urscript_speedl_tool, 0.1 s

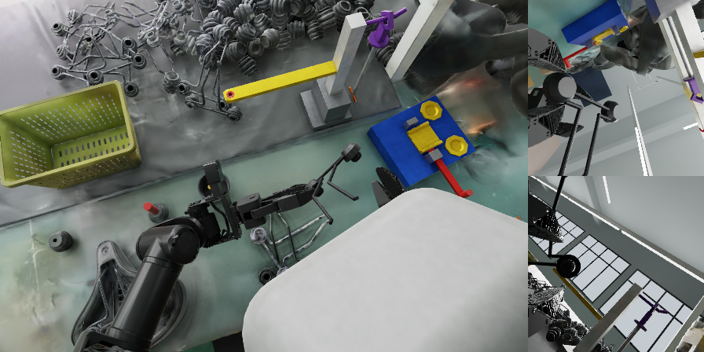R 223 663 197, -62 -35 71, 38 66 65, 58. L 105 727 188, 94 -17 29, -2 -90 -44, 41. Camera 894, 0 96 29, 100 0 0

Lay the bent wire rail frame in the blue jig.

speedl(in_tool([-0.011, -0.001, 0.017, 0.03, 0.11, 0.05]), a=5) # right
rq_move(94) # right
speedl(in_tool([-0.001, -0.005, -0.003, 0.00, 0.00, 0.00]), a=5) # left
rq_move(255) # left
